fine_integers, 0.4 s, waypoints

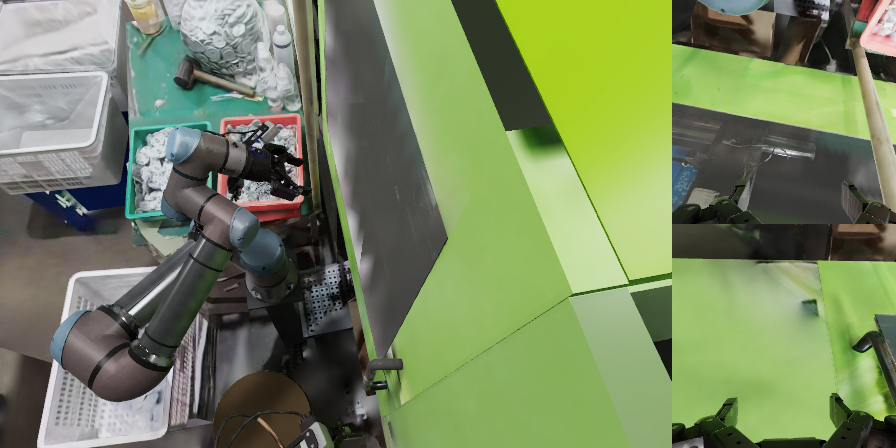R 150 -208 422, 85 -6 -53, 3 100 -6, 88. L 139 413 366, 81 -4 -59, -6 99 -15, 88. Camera 103 -173 1318, 8 43 -90, 98 -18 0
15029,-20782,42242,-3,21294,-802,8760,13944,41263,36572,-1509,21964,-1262,8760

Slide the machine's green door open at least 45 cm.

13197,-12593,46977,-2149,21105,1096,8760,7179,51401,24360,-7254,24140,472,8760
